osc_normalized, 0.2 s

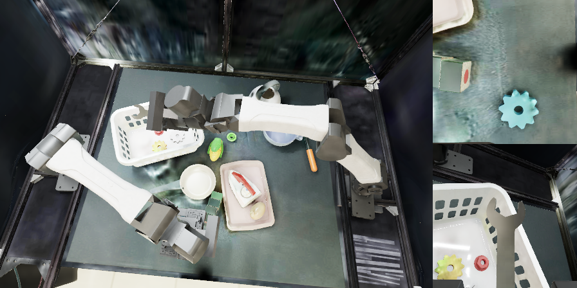R 118 145 168, 32 75 -58, 89 -4 45, 20. L -199 93 64, 0 -24 -97, -100 7 -2, 73. Camera -259 -10 832, 41 2 -91, 9 -100 2

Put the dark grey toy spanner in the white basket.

[0.129, 0.082, -0.311, -0.058, -0.026, 0.155, 1.00, -0.061, -0.102, -0.107, -0.065, 0.033, -0.074, -0.98]
